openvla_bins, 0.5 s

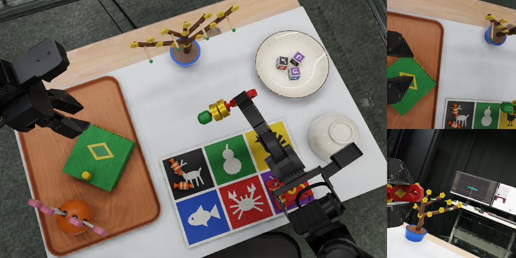R 100 -57 752, -51 -83 23, 29 8 95, 28. L -226 -23 738, 29 14 95, 43 86 -26, 32. Camera 877, 0 -26 -96

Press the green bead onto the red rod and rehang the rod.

128 128 128 177 206 107 0 82 135 144 123 111 134 74
